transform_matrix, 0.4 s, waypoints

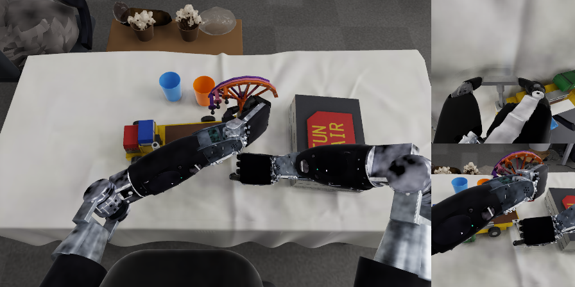R 357 -103 31, 32 31 -89, -9 95 30, 56, tips 29 -4 146, 17 76 143, 2 26 75, -14 30 76, -32 34 79. L 479 -93 177, 86 6 -51, 7 -100 -1, 19, tips -16 28 139, -5 71 136, 6 33 70, 22 35 69, 39 39 69. Camera 112 -23 772, 42 0 -91, -1 -100 0
right matrix: -0.944 -0.092 0.317 0.357 0.013 0.949 0.314 -0.103 -0.330 0.301 -0.895 0.031; gripper: 0.056; thumb: 0.029 -0.004 0.146; index: 0.017 0.076 0.143; middle: 0.002 0.026 0.075; ring: -0.014 0.030 0.076; little: -0.032 0.034 0.079
left matrix: 0.509 0.068 0.858 0.479 0.028 -0.998 0.062 -0.093 0.860 -0.008 -0.509 0.177; gripper: 0.019; thumb: -0.016 0.028 0.139; index: -0.005 0.071 0.136; middle: 0.006 0.033 0.070; ring: 0.022 0.035 0.069; little: 0.039 0.039 0.069

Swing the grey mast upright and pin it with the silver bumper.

right matrix: -0.941 -0.092 0.325 0.366 0.016 0.949 0.314 -0.103 -0.337 0.301 -0.892 0.030; gripper: 0.011; thumb: 0.029 -0.005 0.146
left matrix: 0.513 0.066 0.856 0.479 0.022 -0.998 0.064 -0.093 0.858 -0.014 -0.514 0.175; gripper: 0.000; index: -0.005 0.070 0.136
